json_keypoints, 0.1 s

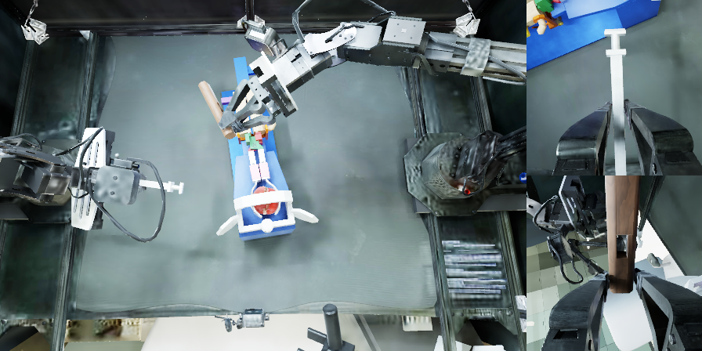R 12 30 315, -45 84 -31, 9 -30 -95, 24. L -59 195 231, 11 -48 -87, -97 15 -20, 11. Camera -198 -18 812, 25 -1 -97, -2 -100 1
{"right": {"points": [65.7, -70.7, 352.4, 10.1, 36.5, 335.5, 14.2, 23.3, 294.3]}, "left": {"points": [-71.8, 252.6, 335.6, -73.8, 196.8, 228.3, -44.0, 192.3, 234.5]}}

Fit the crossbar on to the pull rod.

{"right": {"points": [66.2, -70.6, 357.4, 10.4, 32.9, 331.5, 12.3, 27.2, 312.4]}, "left": {"points": [-61.7, 241.3, 359.1, -49.0, 171.1, 262.2, -29.5, 174.5, 264.3]}}
